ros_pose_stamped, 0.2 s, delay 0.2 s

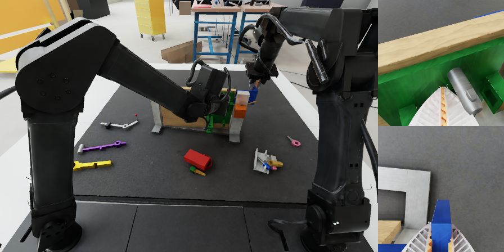R 477 -243 180, 26 -1 -97, -5 -100 -1, 12. L 402 -99 164, 82 -39 -41, -44 -90 -1, 0. Camera -123 -2 487, 76 2 -65, 2 -100 0
right_pose: {position: {x: 0.4765, y: -0.2434, z: 0.1795}, orientation: {x: 0.991, y: -0.025, z: 0.130, w: 0.000}}
right_gripper: {position: 0.0118}
left_pose: {position: {x: 0.4023, y: -0.0985, z: 0.1637}, orientation: {x: 0.819, y: -0.190, z: 0.529, w: 0.117}}
left_gripper: {position: 0.0000}

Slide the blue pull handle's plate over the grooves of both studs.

right_pose: {position: {x: 0.4670, y: -0.2437, z: 0.1791}, orientation: {x: 0.992, y: -0.034, z: 0.125, w: 0.002}}
right_gripper: {position: 0.0000}
left_pose: {position: {x: 0.4023, y: -0.0985, z: 0.1635}, orientation: {x: 0.819, y: -0.190, z: 0.529, w: 0.117}}
